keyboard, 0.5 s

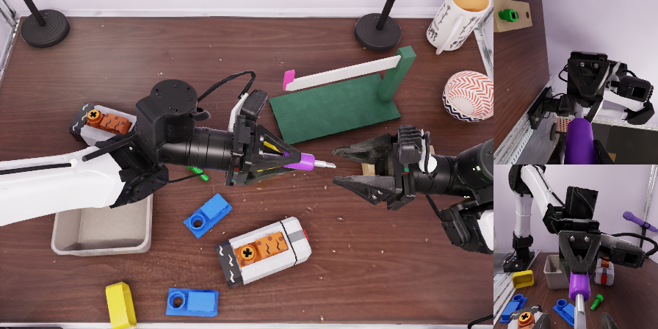R 139 507 238, -99 -8 7, 7 -4 100, 41. L 65 507 247, 99 14 -7, 14 -99 2, 22. Camera 723, 0 90 43, 100 0 0

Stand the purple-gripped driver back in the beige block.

L> w1 x22
